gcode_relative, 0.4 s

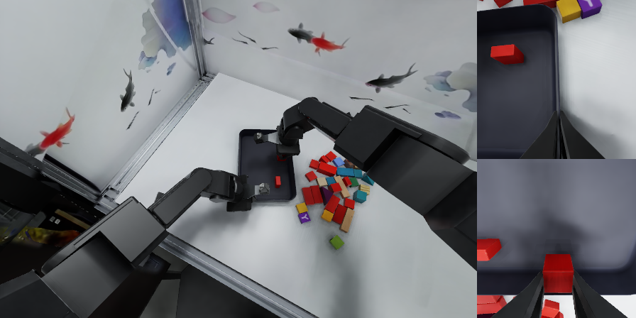R 593 -128 52, 0 1 -100, 100 -3 0, 28. L 435 -22 34, 6 -58 -81, -99 3 -10, 3. Base. Camera 218 24 682, 49 0 -87, 0 -100 0

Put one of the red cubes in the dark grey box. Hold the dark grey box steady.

T1 G91 G1 X2.2 Y-1.8 Z-11.9 A-0.1 B-0.1 C-0.2 S23.5
T2 G91 G1 X0.0 Y0.0 Z0.0 A0.0 B0.0 C0.0 S0.0
